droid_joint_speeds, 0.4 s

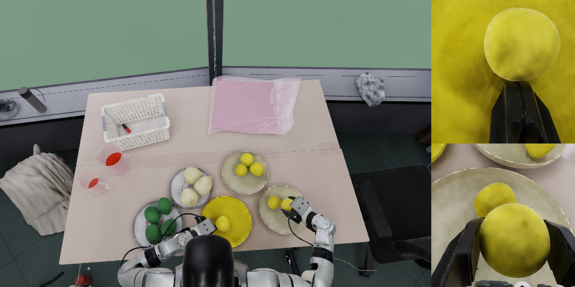R joints -4 -62 -9 20 29 -3 64, 271 -287 65, 59 57 -57, 75 -65 13, 52. L joints -18 44 -47 -36 -30 39 -1, 192 -12 14, 39 -71 -59, -88 -48 0, 0. Camera 22 -19 1097, 44 1 -90, 0 -100 -1

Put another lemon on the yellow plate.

[0.38, 0.11, 0.08, -1.12, 0.06, 0.07, -0.24, 0.63, 0.01, 0.01, 0.00, 0.00, 0.00, -0.02, -0.02, 1.00]
